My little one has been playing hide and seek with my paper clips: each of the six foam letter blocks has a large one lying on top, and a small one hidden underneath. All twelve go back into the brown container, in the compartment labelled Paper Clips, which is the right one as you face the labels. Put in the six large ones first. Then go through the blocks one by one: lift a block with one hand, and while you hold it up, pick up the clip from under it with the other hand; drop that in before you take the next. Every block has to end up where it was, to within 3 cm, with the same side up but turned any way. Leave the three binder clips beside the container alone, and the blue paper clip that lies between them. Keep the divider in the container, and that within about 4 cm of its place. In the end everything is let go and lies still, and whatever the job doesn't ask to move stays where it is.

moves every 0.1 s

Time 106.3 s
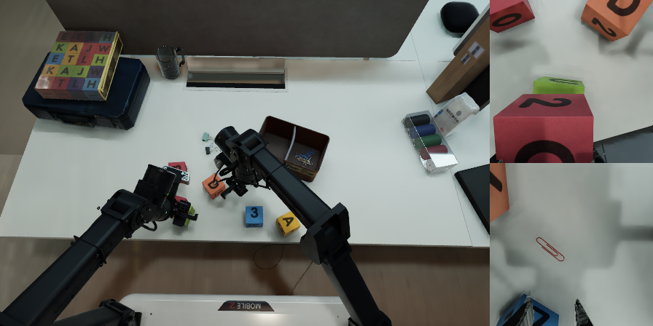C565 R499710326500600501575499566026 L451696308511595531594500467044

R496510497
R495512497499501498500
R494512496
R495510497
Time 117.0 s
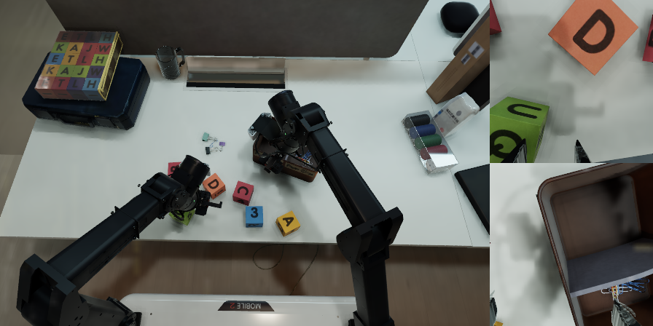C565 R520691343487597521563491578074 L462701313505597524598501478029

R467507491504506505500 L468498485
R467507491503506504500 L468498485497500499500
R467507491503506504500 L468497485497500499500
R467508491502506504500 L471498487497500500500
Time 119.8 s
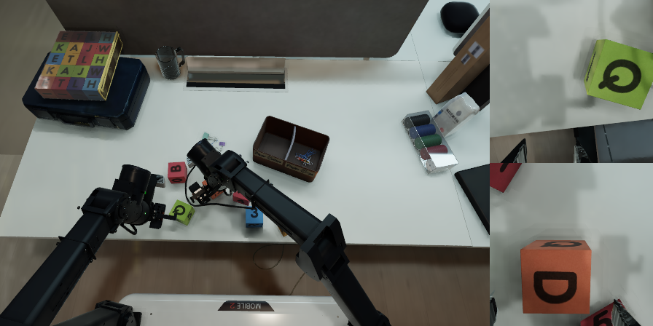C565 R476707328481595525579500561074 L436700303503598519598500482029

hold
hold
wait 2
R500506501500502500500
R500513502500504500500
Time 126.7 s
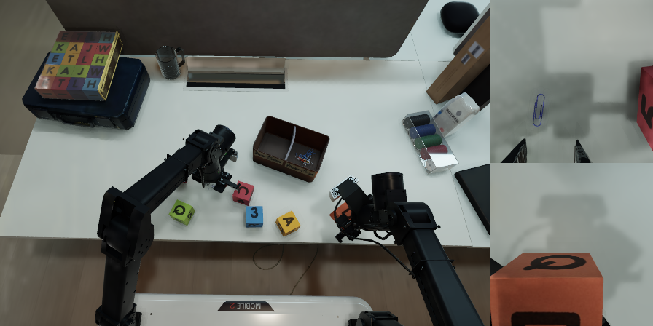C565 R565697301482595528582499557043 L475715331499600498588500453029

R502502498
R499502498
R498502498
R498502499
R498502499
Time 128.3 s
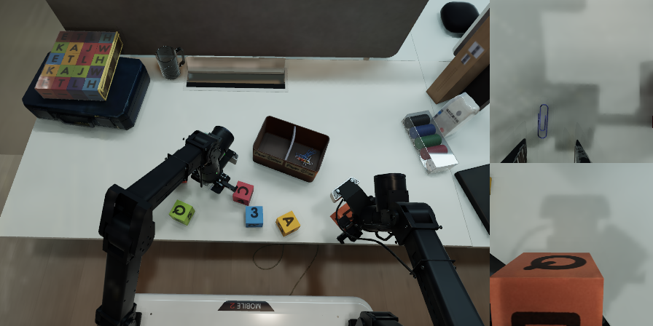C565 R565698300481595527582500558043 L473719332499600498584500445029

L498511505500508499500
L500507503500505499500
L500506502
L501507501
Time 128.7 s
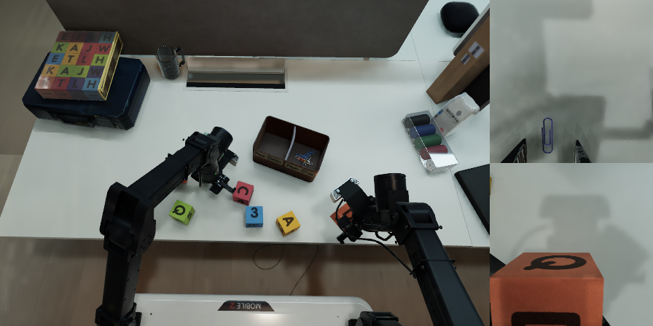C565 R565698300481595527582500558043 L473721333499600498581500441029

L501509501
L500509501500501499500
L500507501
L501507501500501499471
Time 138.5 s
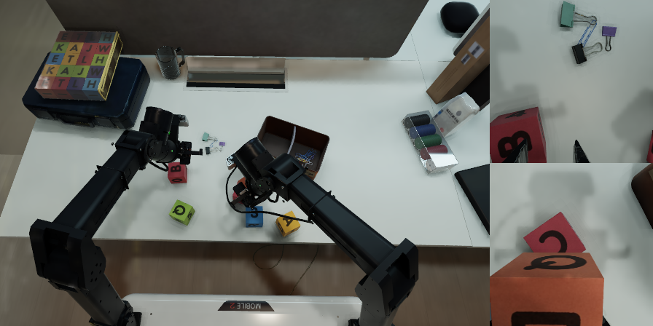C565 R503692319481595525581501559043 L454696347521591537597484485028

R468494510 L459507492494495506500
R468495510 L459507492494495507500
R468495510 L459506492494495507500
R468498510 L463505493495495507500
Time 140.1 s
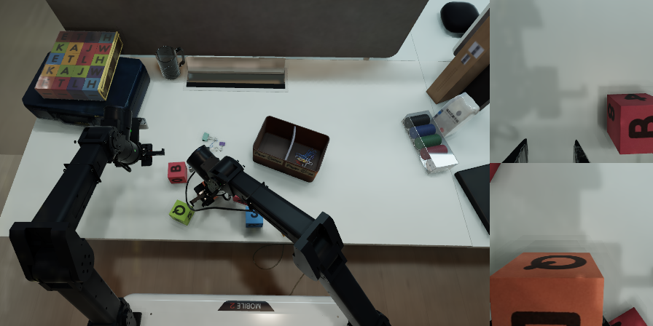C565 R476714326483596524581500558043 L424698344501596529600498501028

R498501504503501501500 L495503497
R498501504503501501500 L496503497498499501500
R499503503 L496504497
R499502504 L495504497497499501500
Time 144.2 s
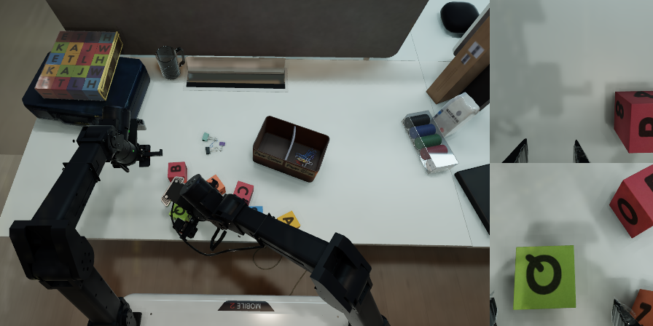C565 R458705309445579528546500589074 L422699344500597526600499502028

R495507494
R496504496
R497502498
R499503499
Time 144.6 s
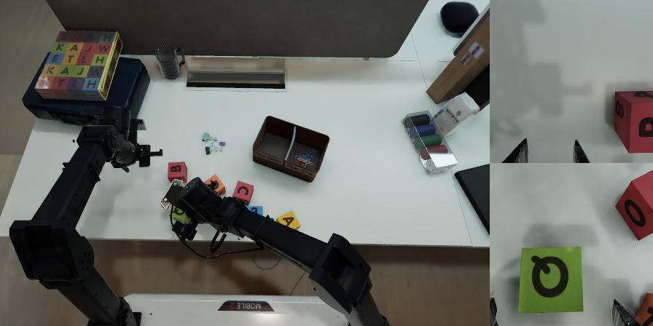C565 R457706308444578528545500589074 L422699344500597526600499502028

R499503499
R499503498
R499503498
R500502498
R500502499
hold
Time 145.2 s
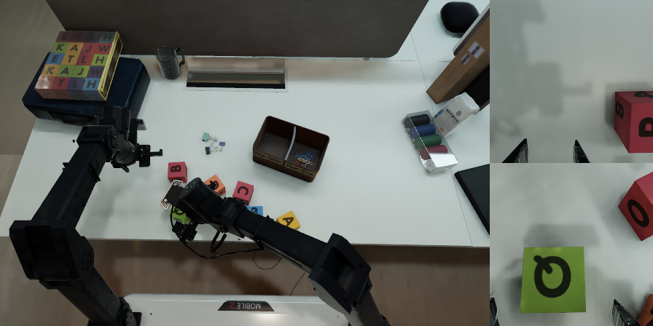C565 R457706308444578527544500590074 L422699344500597526600499502028

hold
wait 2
R496506501
R493512503
R492515503
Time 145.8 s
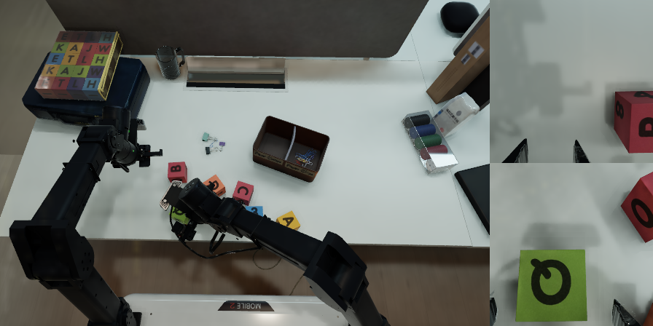C565 R456710308444579527544500590074 L422699344500597526600499502028

R493513503
R493508503
R494506502
R495506501
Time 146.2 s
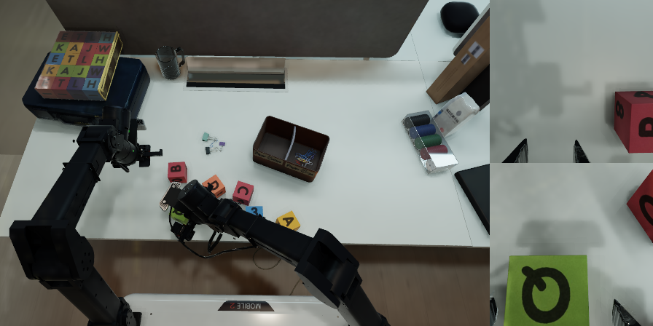C565 R454714309444578527544500590074 L422699344500597526600499502028

R495506501
R495506501
R496505501
R497502501
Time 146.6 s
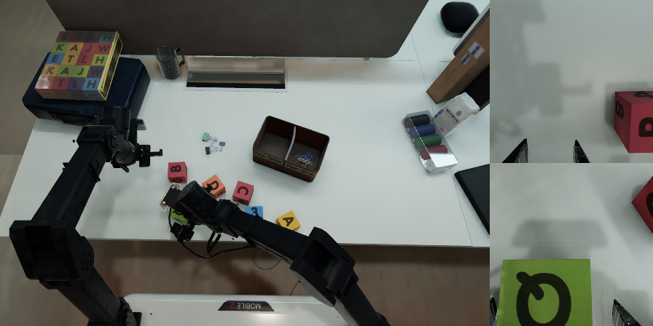C565 R454716309444578527544500590074 L422699344500597526600499502028

R497500501
R498499500500501500464
R498498500500501500464
R499499500500501500476
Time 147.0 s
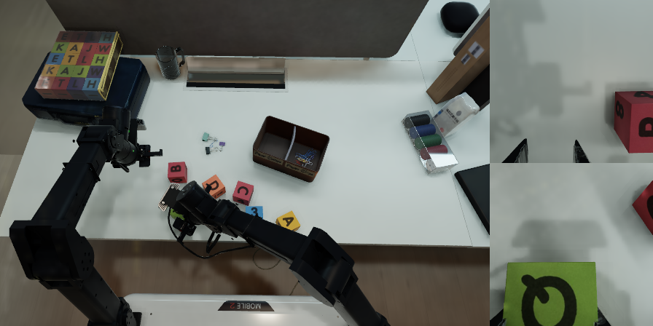C565 R453716309444578527544500590043 L422699344500597526600499502028

R500499500500501500494
hold
hold
R500492500
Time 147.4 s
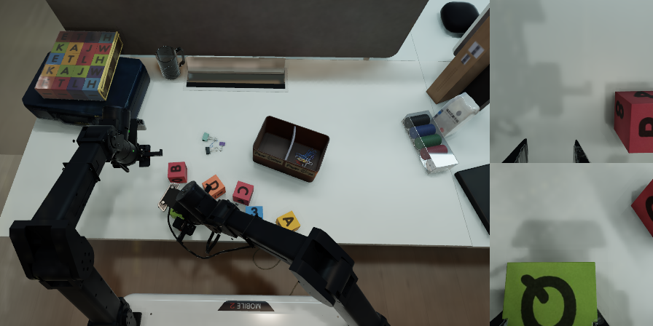C565 R453716310444578527544500590042 L422699344500597526600499502028

R500484500500501499506
R503472500500503499500
R507465500500504499500
R516465499500506500500 L505503494499502501500
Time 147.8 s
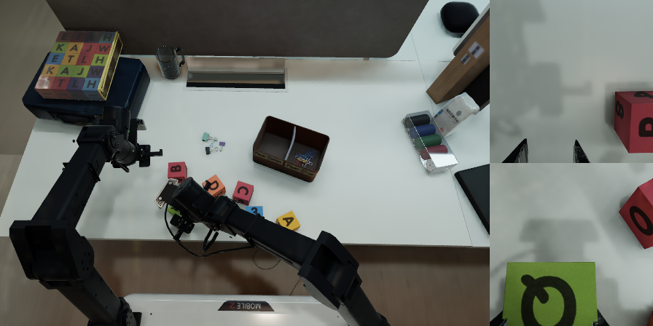C565 R454707309446579529547500588042 L422699343500597526600500502028

R523470498500506500500 L510505489498504501500
R531481498499506499500 L517507482496506502500
R536488499499507499500 L521506479495508502500
R538494499500507499500 L523507476494509502500
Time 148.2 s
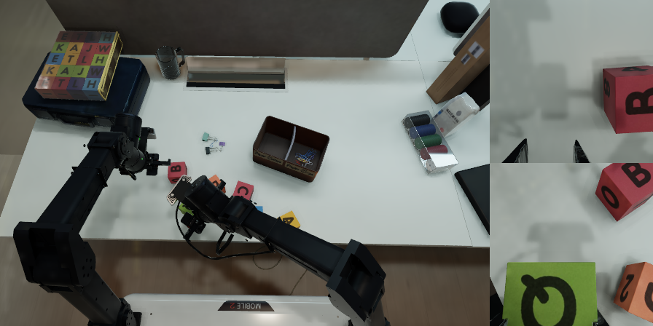C565 R465700308449580532554500584042 L428703337500598520600501495028

R537496499500507500500 L522508474494509502500
R535496500501506501500 L522508474494509501500
R535495500501506501500 L522508475494509501500
R536495500501507501500 L522508475494509501500
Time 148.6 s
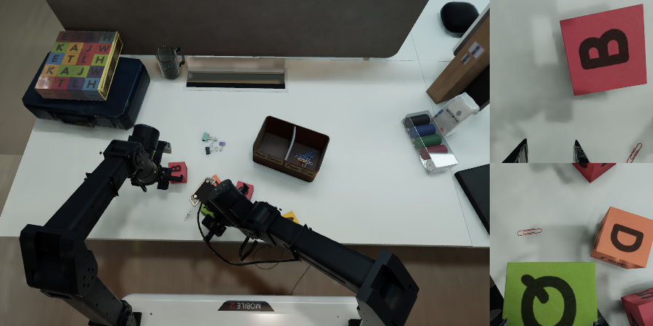C565 R479700306453581535560500580042 L437706328500599512599502483028

R535495500501507501500 L522508474494509501500
R536496500501507501500 L522508474494508501500
R535497500501506501500 L522508474494508501500
R536497500501506501500 L520508476494508501500
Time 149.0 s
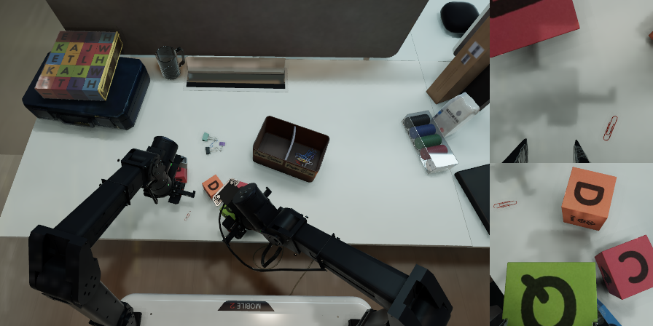C565 R493699305455580539566500575042 L445709319500600505596502472028

R535497500501506501500 L517507479495507500500
R535497499501506501500 L513507483496505500500
R535498498501506501500 L511507485497503500500
R536498498501506501500 L509506488498502499500
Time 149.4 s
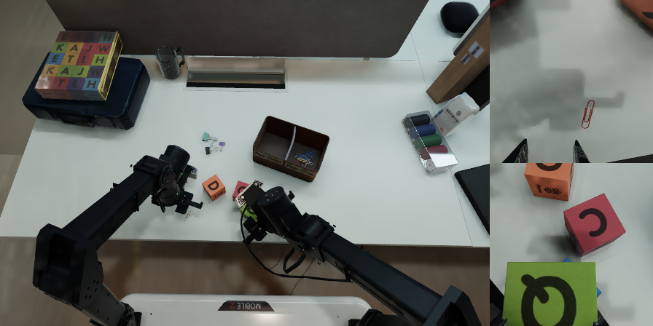C565 R506698304458580543572500569042 L450712313499600500594501466028

R536498499501506501500 L508506491
R535498499501506500500 L506505494499501499500
R535500497501505500500 L506504494
R536501495500504500500 L505504494
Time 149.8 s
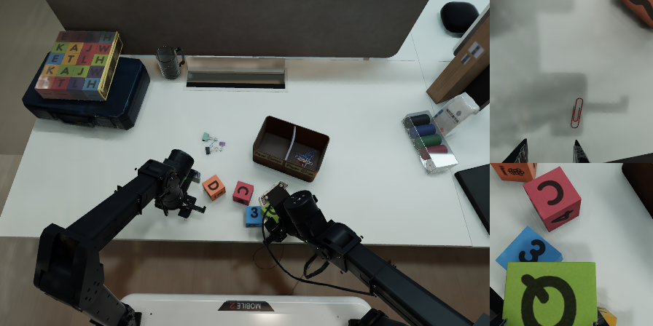C565 R519697304462579548578499563042 L452714312499600499593501464028

R536501495500504500500 L505505494499501499500
R522500497 L504503496
R519501497500502500500 L503501497
R520501496500502501500 L502501498
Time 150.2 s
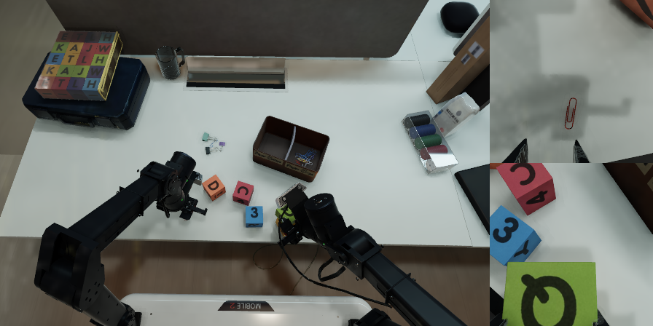C565 R528697303464578550580499559042 L452715311499600499593500464028

R523501497500503500500 L501501498
R513502497 L501501498
R510502497499500500500 L501501497
R510502497499501501500 L501500498
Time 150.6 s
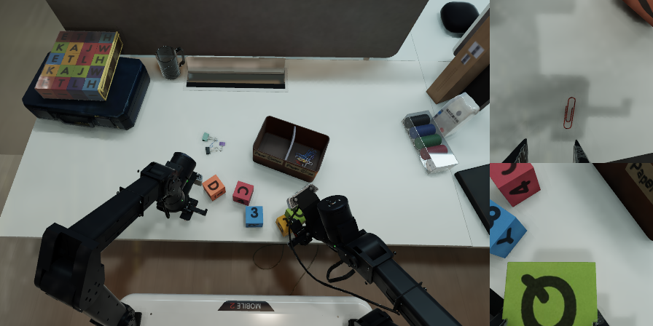C565 R535696302465578552583499556042 L453715310500600499593500464028

R511501498
R509502497
R508502497500500500500
R508502497
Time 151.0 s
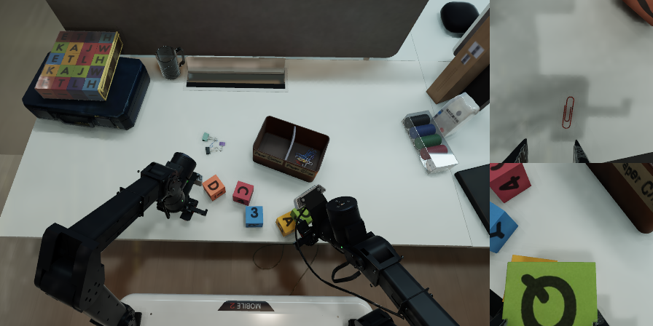C565 R538696302466578553584500554042 L453715310500600498593499464028

R508502498499501500500
R507502498
R504502498
R501502498
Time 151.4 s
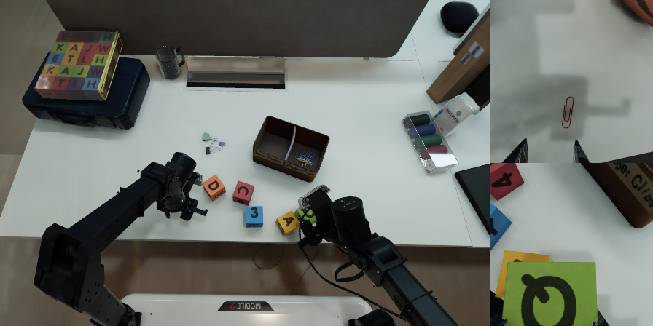C565 R540696302467578554585500553042 L453715310500600499593499464028

R500502498
R500502498
R500502498
R500502498
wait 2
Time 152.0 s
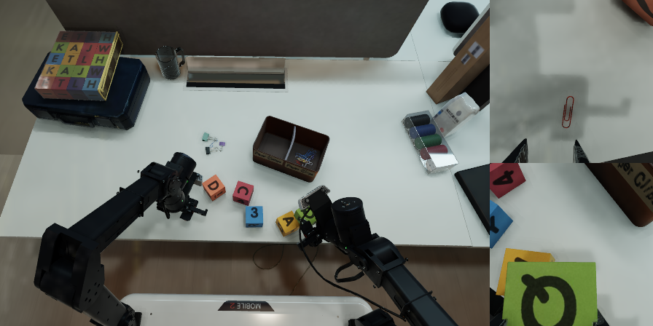C565 R540697302466578553584500554042 L453715310500600498593499464028

hold
hold
L503506499500503500500
L507511498500507500500
L508515499500509500500
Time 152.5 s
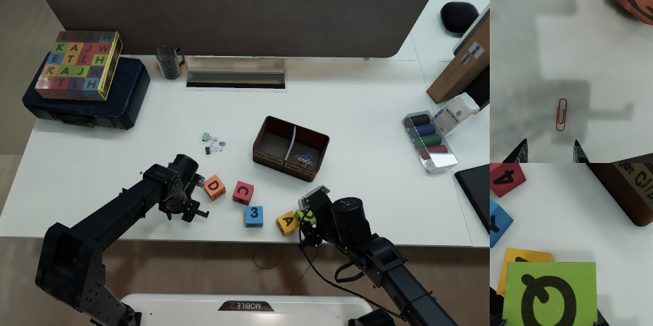C565 R540697301466578553584500554042 L454717310500600499592499460028

L506516500500508501500
L504513500500507501500
L502508500500504500500
L500508501
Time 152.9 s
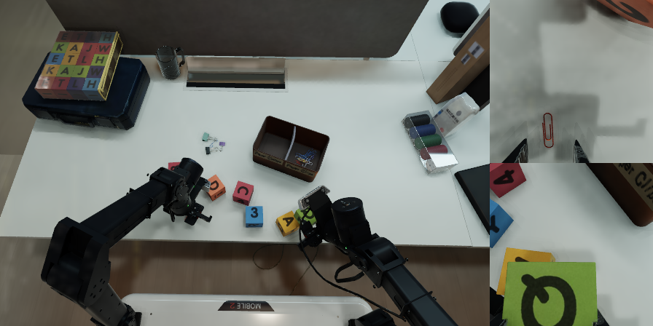C565 R540697301466578553584500554042 L456720309500600498589499454028

L500509501
L500511500500502501500
L500511500
L500509501
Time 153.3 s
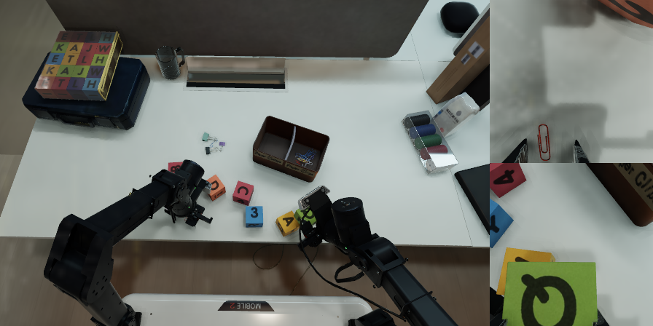C565 R540697301466578553584500554042 L456723309500600498588499453028

L499506501500501500472
L499506501500501500472
L499506500499501500485
L499506499
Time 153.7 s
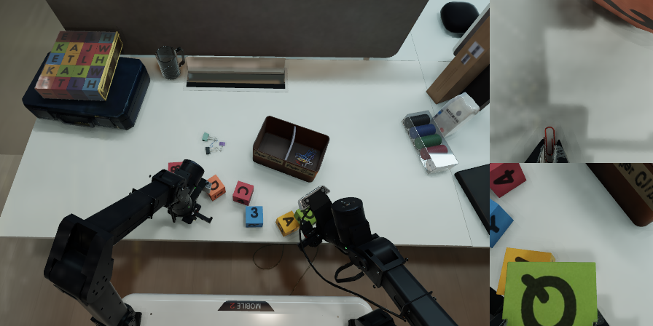C565 R540697301466578553584500554042 L456723310500600500588500453006

L499506499
L500506499
L500505499
L499506499
L499506499
L500506499
L500497499500500500496
L500488499500500499496
L501476500503501496496
L503466502507501493496
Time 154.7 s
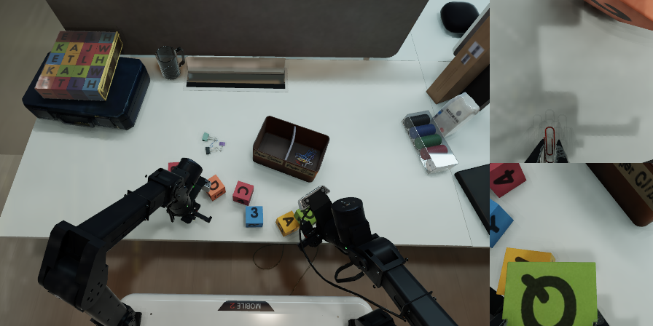C565 R540697301466578553584500554042 L457717310503600502588498452006

L509464505509502492496
L514467507508502492496
L522473511508502492496
L527478513508502492496
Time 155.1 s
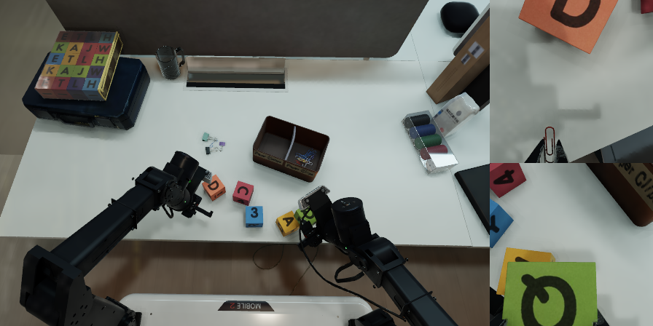C565 R540697301466578553584500554042 L461706312512599511587495451006

L531484516508501492496
L534488519509501491496
L536491521509501492496
L536493520508501492496
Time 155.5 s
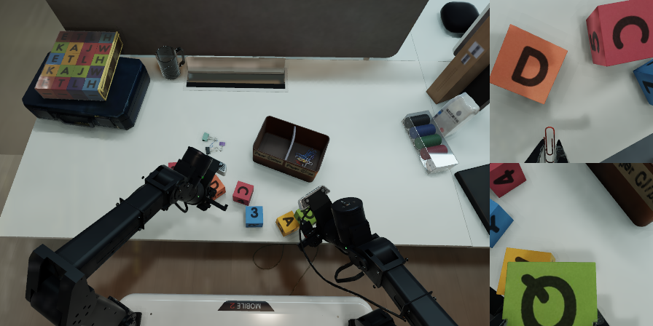C565 R540697301466578553584500554042 L474701318523595521585491448006

L536493521508500492496
L536492521508500492496
L536492521508501493496
L536492521508501493496
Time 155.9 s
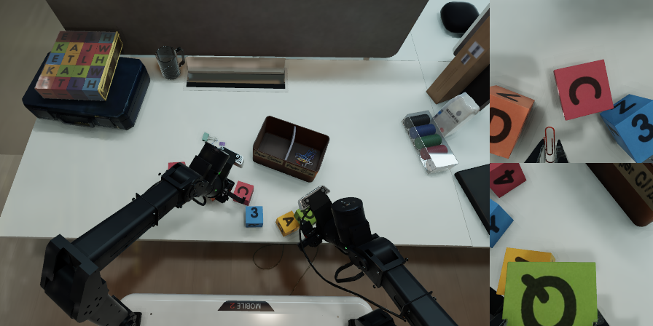C565 R540697301466578553584500554042 L487698324531591529583489446006

L536492521508501493496
L536492521508500493496
L536491521508500494496
L535491522508500494496
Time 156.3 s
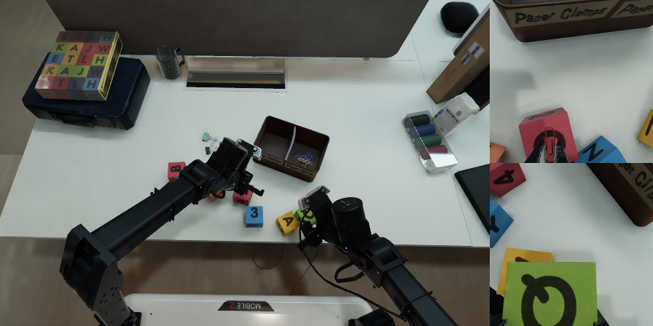C565 R540697301466578553584500554042 L500696330539585535581486443006

L535491522508500495496
L535492522508500495496
L536491521507500495496
L535491521507500495496
